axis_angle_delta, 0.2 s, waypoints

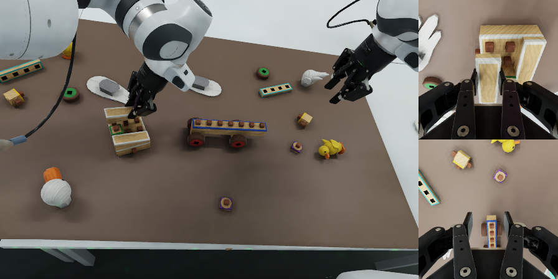R 481 -403 231, -1 18 -98, -100 0 1, 47. L 476 119 85, -19 45 -87, -93 -38 1, 31. Camera 8 11 714, 52 -15 -84, -2 -99 16

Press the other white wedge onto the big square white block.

right position: 0.0 0.0 0.0
left position: 0.0 0.0 -1.5; rotation: -0.68 -0.74 0.06 1.0; gripper: 0.0
